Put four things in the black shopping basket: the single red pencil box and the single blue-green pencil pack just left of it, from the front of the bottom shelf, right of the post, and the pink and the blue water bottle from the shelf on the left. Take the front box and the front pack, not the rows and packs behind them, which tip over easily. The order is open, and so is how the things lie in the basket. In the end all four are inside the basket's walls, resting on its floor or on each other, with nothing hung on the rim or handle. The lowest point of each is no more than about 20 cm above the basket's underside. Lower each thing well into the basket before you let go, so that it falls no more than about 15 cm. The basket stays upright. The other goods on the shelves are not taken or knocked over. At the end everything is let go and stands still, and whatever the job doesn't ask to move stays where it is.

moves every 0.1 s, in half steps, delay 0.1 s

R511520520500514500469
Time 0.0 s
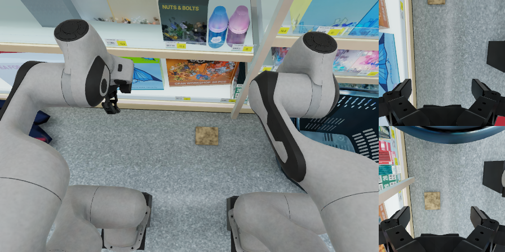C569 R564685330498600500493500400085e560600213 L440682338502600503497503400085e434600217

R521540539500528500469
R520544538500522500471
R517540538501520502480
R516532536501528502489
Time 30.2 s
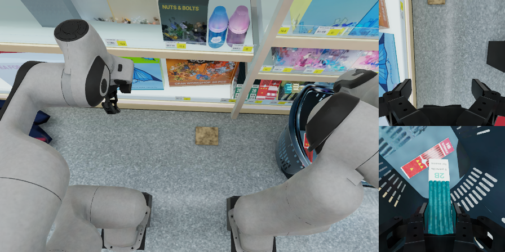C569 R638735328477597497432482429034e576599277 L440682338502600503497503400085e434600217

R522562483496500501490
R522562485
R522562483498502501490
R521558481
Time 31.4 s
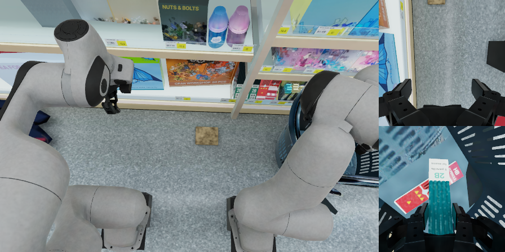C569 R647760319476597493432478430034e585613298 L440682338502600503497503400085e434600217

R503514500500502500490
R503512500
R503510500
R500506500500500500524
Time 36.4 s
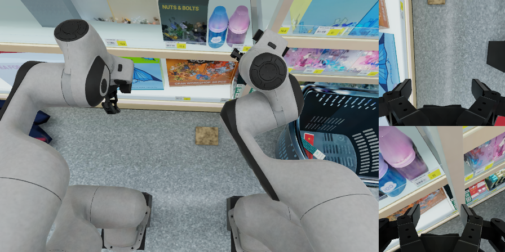C569 R546664364513577562587522455058e559600212 L440682338502600503497503400085e434600217

R453478550521478481500
R454478552522476483500
R458478554522474483500
R464480551520476484500
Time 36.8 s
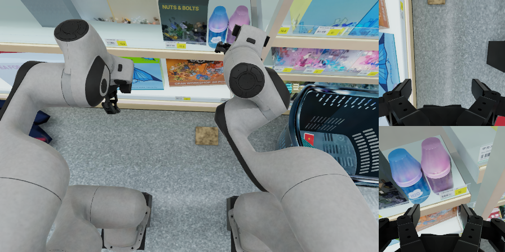C569 R535658375510563577596513477058e553598219 L440682338502600503497503400085e434600217

R479490535513486490500
R482490529509486493500
R480486526510484490500
R480486529511484491500
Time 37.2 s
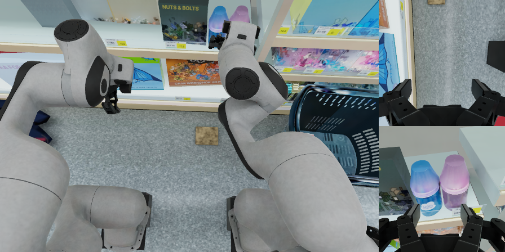C569 R530655381505555583599507490058e548596225 L440682338502600503497503400085e434600217

R487492526508488494500
R490496513503494498500
R492496512503496498500
R489496512505494496500
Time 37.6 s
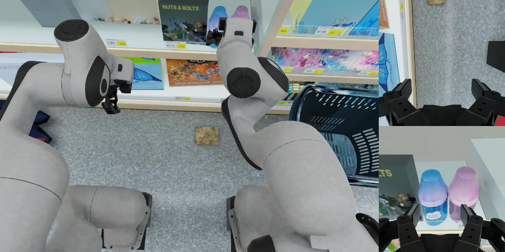C569 R528653385502552586600503496058e545595229 L440682338502600503497503400085e434600217

R491496515505492496500
R493498513503492498500
R490494513503492498500
R492494512503494498500
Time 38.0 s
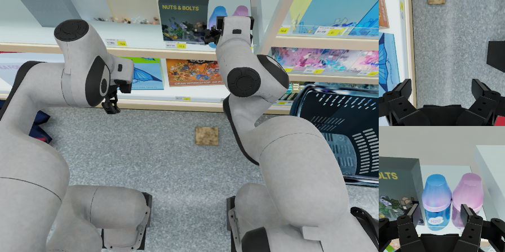C569 R527652387499549587600501500058e544595231 L440682338502600503497503400085e434600217

R496498508
R497500505
R496502501
hold
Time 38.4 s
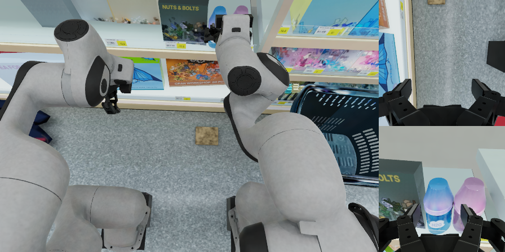C569 R526652388498548588600500502058e543595233 L440682338502600503497503400085e434600217

hold
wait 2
R502502512503494500500
R503502523504492499500
R506504536506488501500
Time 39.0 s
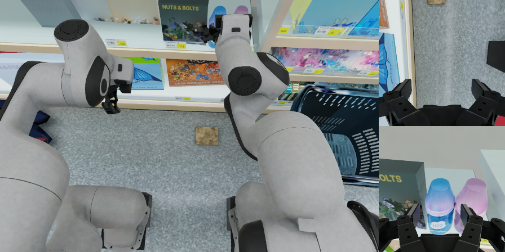C569 R526652389496547588600500504058e542595235 L440682338502600503497503400085e434600217

R504504540506488501500
R501502543504490499500
R504504543503492500500
R495502539
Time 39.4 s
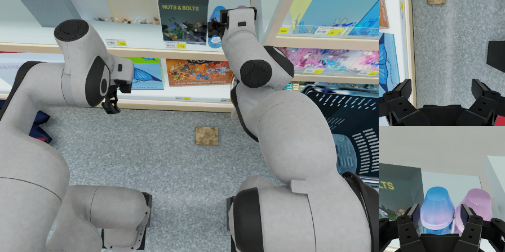C569 R527653398489544589599500513058e541594246 L440682338502600503497503400085e434600217

R497504535
R497506528
R491504525
R496506521
